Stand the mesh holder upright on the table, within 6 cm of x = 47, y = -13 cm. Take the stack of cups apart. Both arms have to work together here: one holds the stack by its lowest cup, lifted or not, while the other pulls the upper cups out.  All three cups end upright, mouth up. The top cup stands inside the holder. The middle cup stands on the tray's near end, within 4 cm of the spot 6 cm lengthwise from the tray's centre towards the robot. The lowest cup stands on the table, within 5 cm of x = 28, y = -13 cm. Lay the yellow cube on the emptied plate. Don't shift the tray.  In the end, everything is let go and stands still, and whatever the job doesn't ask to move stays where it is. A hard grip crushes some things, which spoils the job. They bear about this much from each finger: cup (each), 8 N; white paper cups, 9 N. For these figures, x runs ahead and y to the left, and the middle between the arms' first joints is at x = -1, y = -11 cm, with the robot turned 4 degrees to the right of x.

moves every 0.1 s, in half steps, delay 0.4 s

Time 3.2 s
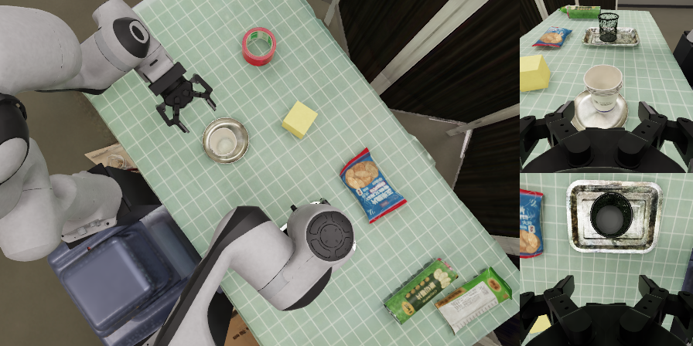C585 R520708239498600500425499434085e451594156 L460732303555554436424500435085e404600275

R511526564500494500500 L509524494491500492500
R510526566498494499500 L509522494491500492500
R509526568498494499500 L506514499494500494500
R507526566498494499500 L503506502
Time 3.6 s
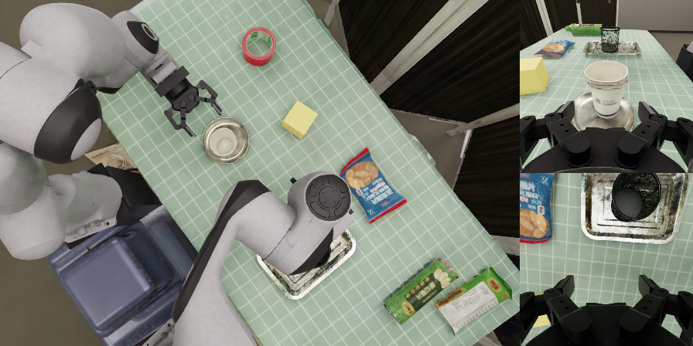C585 R521713252499600500428499431085e460596166 L463740302560540431425500434085e419611284

R511526564500494500500 L503498502
R509528563
R508528565498496499500
R507526566498494499500
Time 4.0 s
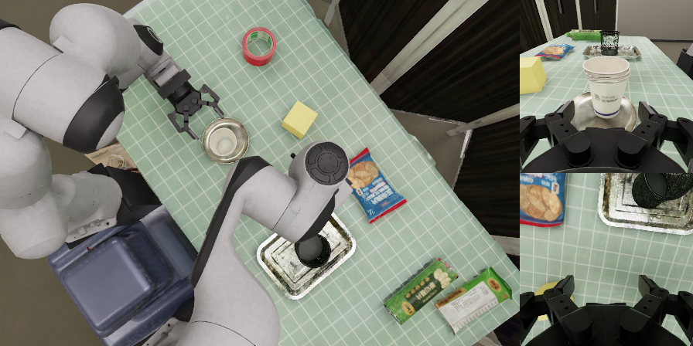C585 R523719265499600500431499428085e468601175 L464743300561534429424500435085e424616288

R509526568498494499500
R511526564500494500500
R511528564498494499500
R508526565498494499500
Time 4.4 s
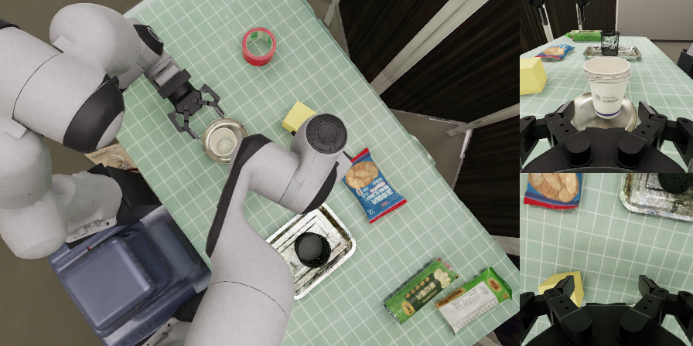C585 R524725278499600500434500425085e475608184 L464743301562534429424500435085e424616289

R509524563498494499500
R509522556
R508516536
R506512528498498499500
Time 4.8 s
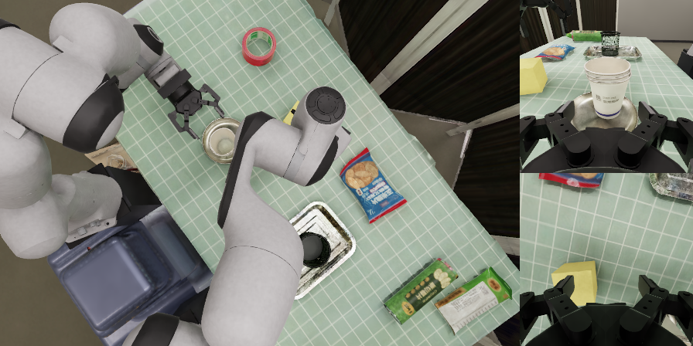C585 R525730292500600500438500422085e480616193 L465743301562534429425500434085e424616289

R505510525
R505510525500496500500
R506512520
R505508515
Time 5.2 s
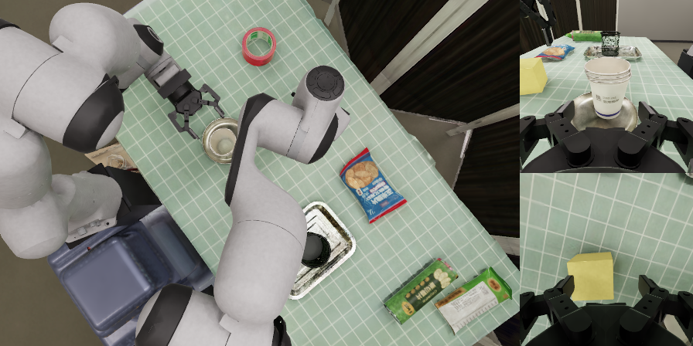C585 R526734301500600500439500420085e482624200 L465743301562534429425500434085e424616289

R505506515
R503504509
R503504509
R502506511498498499500
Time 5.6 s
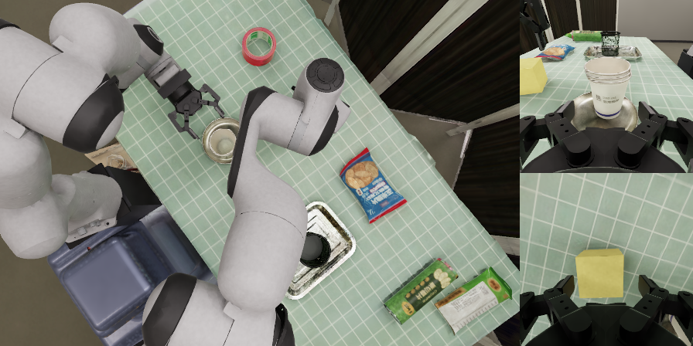C585 R526736306500600500441500419085e483628203 L465743301562534429425500434085e424616289

R502508516
R504508512
R505504503
hold
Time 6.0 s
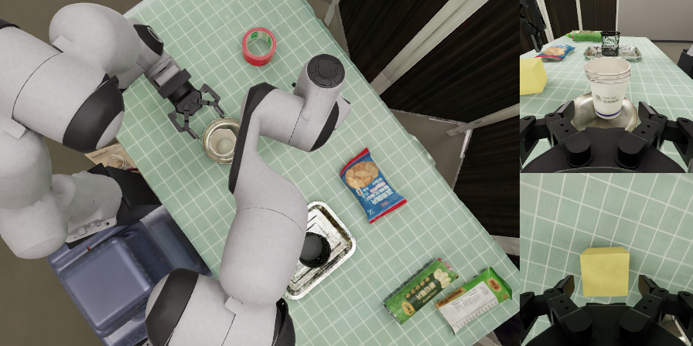C585 R527736308500600500441500419085e484630205 L465743301562534429425500434085e424616289

hold
hold
R498516496 L510502488
R494532491 L522504474
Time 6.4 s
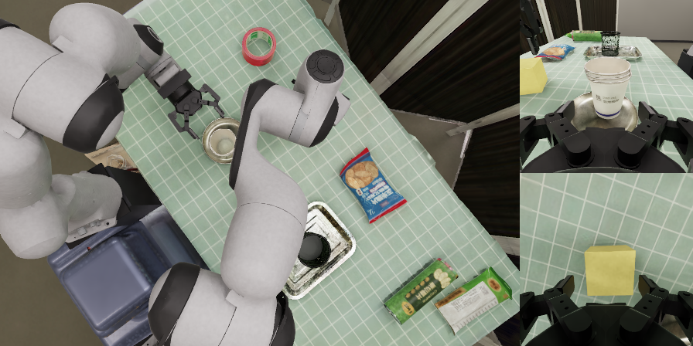C585 R527737310500600500442500419085e484632206 L465743301562534429425500434085e424616288

R494542494 L528506463
R499536497 L526506467
R503518502 L515504481
R503516502 L511502486
R502518501 L511502486
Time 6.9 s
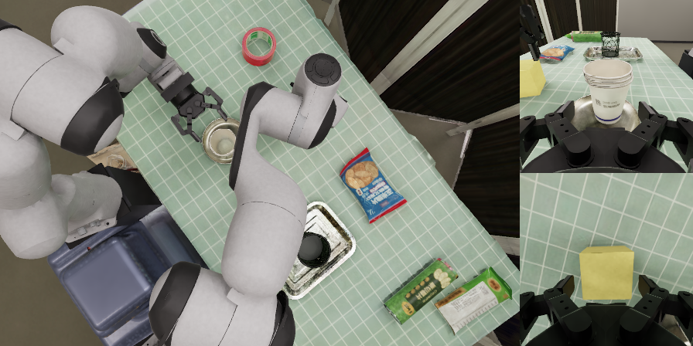C585 R526741309500600499442499419085e484633206 L467744297562534429424500434085e424616288

R502516501 L510502488
R502514501 L508504488
R501512503 L506502490
R501516503 L508502488
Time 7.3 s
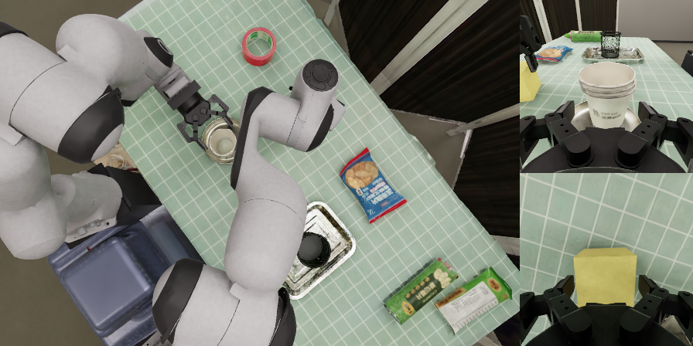C585 R526746308500600499442499419085e484635207 L471744293562534429425500434085e425615286

R503510502 L510502488
L509502489
L508502488
R500500500500498500460 L504502493
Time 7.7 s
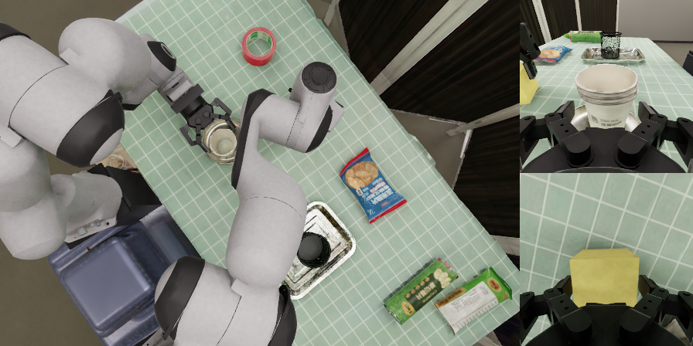C585 R526749308500600499442499419085e485636208 L473745291562534429425500434085e425615285

R498500499500498500460
R500502500500500500460 L500500500502500501477
R500502500500500500460 L500500500500500500477
R500502500500500500460 L499500497500500500480
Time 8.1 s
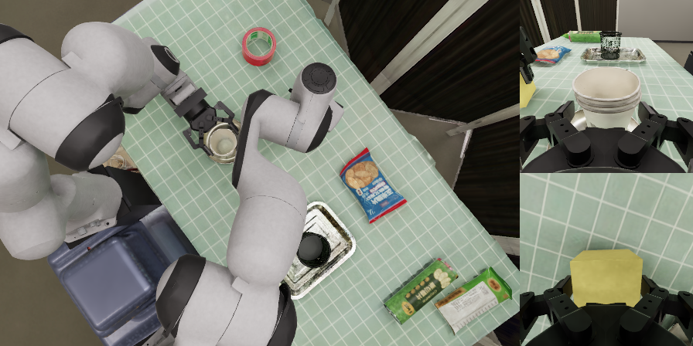C585 R526750309500600500442500419084e485637208 L475745289562534429425500434085e426615284

R500502500500500500460 L498500499500500500490
R500502500500500500460
R500502500500500500460
hold
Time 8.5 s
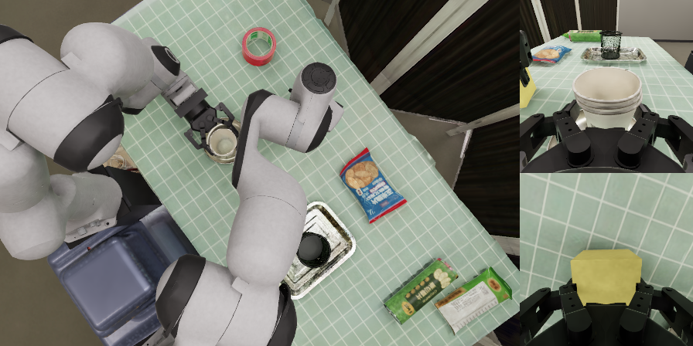C585 R526749309500600500442500418060e485637208 L475745289562534429425500434067e426615283

hold
hold
R500476500 L500480500
R500450500 L500458500
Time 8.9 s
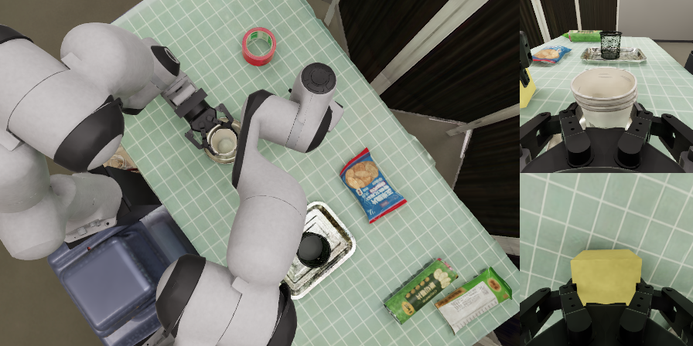C585 R526750308500600499442500418060e485636208 L475745289562534429425500434062e425614283

R478432493500504500490 L482440510
R457434486499506502490 L465440521
R435468482500510500490 L449466531
R433490483500512500490 L446484532
R431502482502512501490 L445498534
R434498481502512501490 L445496534
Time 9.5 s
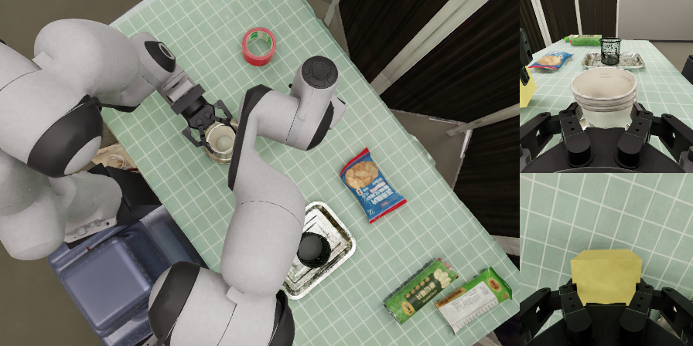C585 R524740308500600500441500419060e483632206 L473737290562535429425500434062e419610281

R434492481500512500490 L443494533
R432494480500512500490 L441494529
R431496482500512500490 L439494520
R434496481502512501490 L437496517
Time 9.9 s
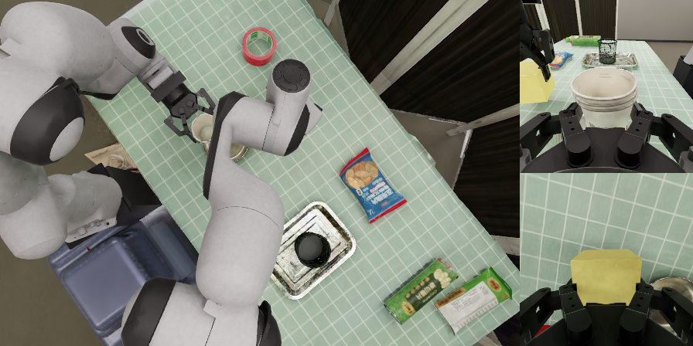C585 R510738305500600500435500424060e477624203 L462734297562535430425500434062e414607283

R434496481500512500490 L439496506
R433496483500512500490 L441496500
R434496481500512500490 L451496495
R435496482502512501490 L463496495
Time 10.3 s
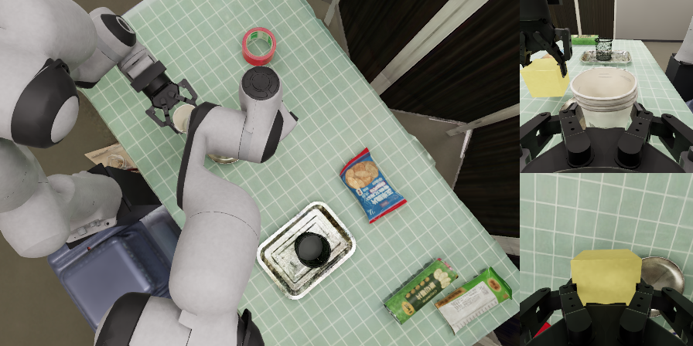C585 R496738302500600499429500430060e471618200 L450733302562535430425500434062e411607287

R440504483502512501490 L473496494
R448512485500510500490 L478496493
R466512490500506500490 L484496495
R484516495 L483496496
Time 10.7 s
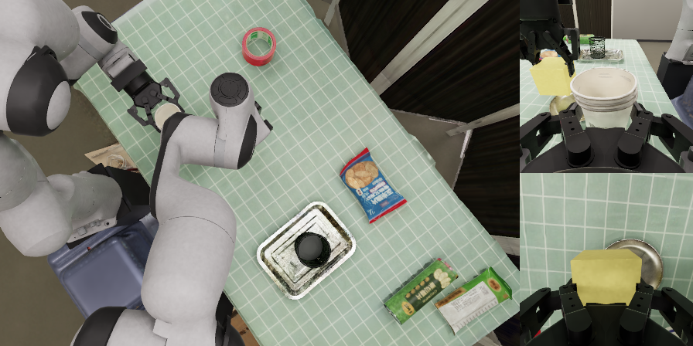C585 R483738298500600499423500436060e466614198 L439733303562535429425500434062e408607289

R497520498 L483498496
R497522498 L484498495
R497520501 L492496497
R502512501 L498496499
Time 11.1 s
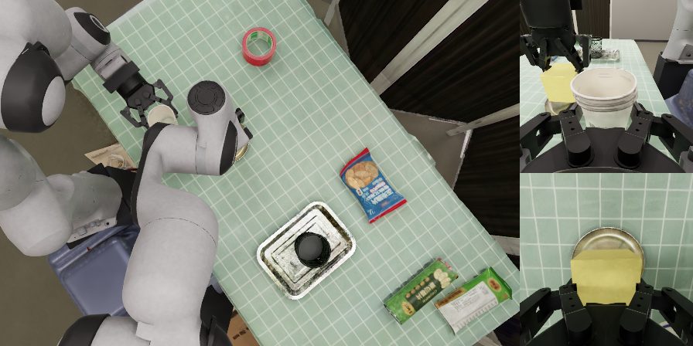C585 R473740296500600499420499440060e463613198 L435733301562534429425500434062e406607289

R503514499
R502508501
R500508500
R502508501
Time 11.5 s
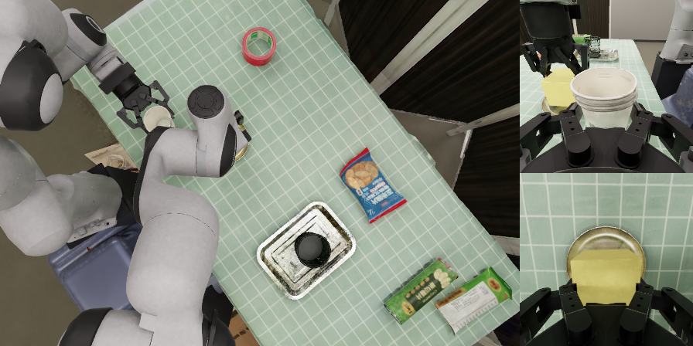C585 R472744295500600499420499440060e463614199 L433733301562534429425500434062e405606289

R502514501
R502510501
hold
hold
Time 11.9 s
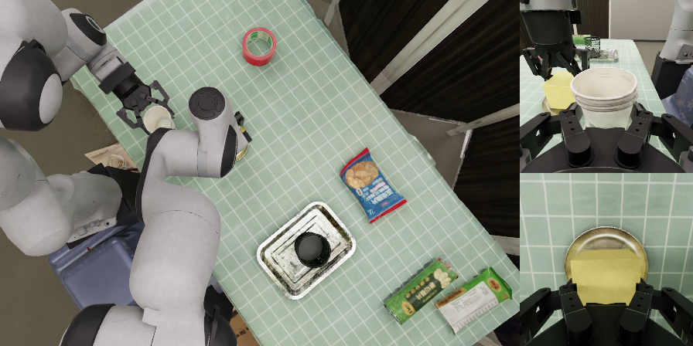C585 R472747295500600499420499440060e463615200 L433733301562534429425500434062e405606289

R502500501500502500525
R502500501500502500525
R500500500500500500525
R500500500500500500518
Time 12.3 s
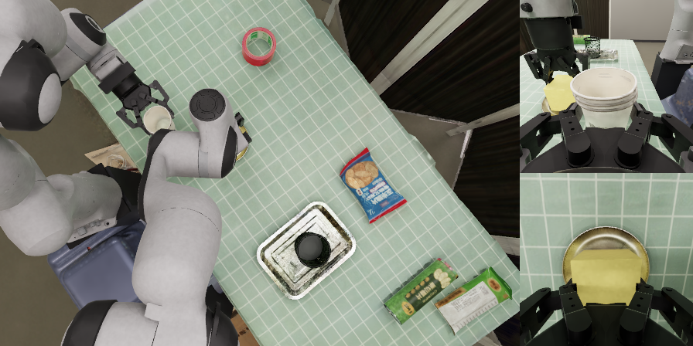C585 R472748295500600500420499440060e464616201 L433732301562534429425500434062e405606289

R500500500500500500509
hold
hold
hold
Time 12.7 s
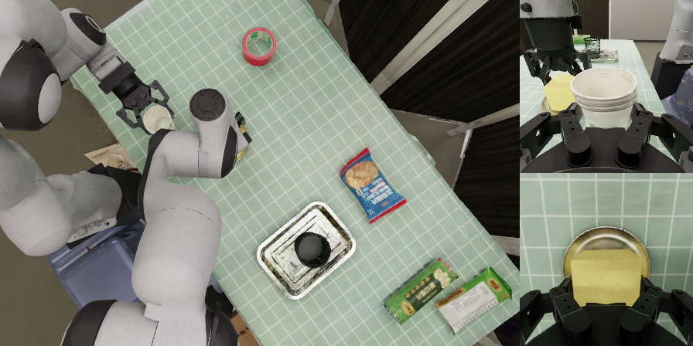C585 R472748295500600500419500441080e463616201 L433732301562534429425500434062e405606289

R500474500
R500448500
R503426492500500500460
R506426483500500500460
R510440478500500500460
R519458463499500502468
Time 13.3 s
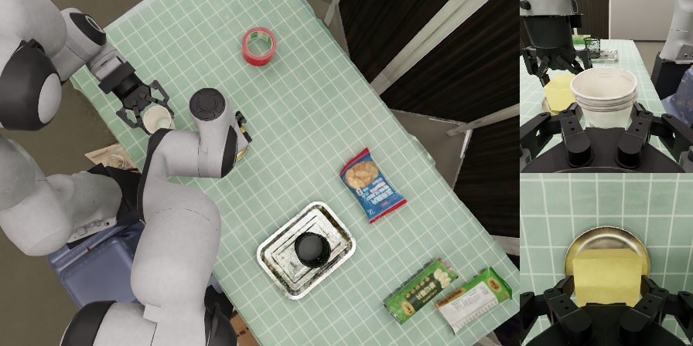C585 R473746296500600500419500441085e463615200 L433732301562534429425500434062e405606289

R526470448499500502478
R537488436500500500487 L512500482
R536494437 L524502463
R533500438 L535504446
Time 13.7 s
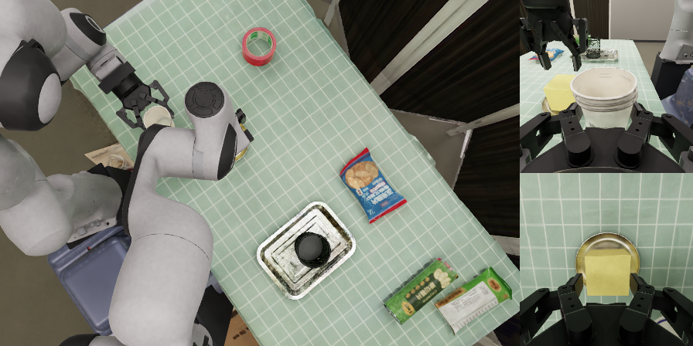C585 R474732293500600500419500441058e461608192 L433732301562534429425500434062e405606289

R536498437 L538506444
R537496438 L538504444
R535496439 L540506442
R535498439 L540506442
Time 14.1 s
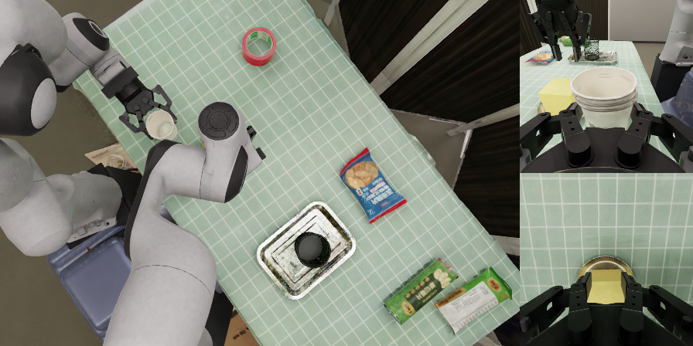C585 R481729281500600500419500441040e460603184 L436732296562534429424500435062e404605287

R537496438 L538506444
R537496438 L538504444
R535496439 L538506444
R533498438 L540506442
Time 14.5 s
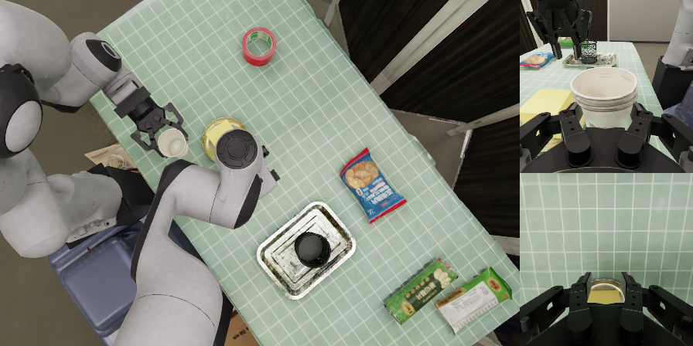C585 R489729269500600500419500441040e459599176 L444733284562534429424500435062e402602281

R535498439 L538506444
R536498437 L537504443
R537498438 L537506443
R536496437 L538506441
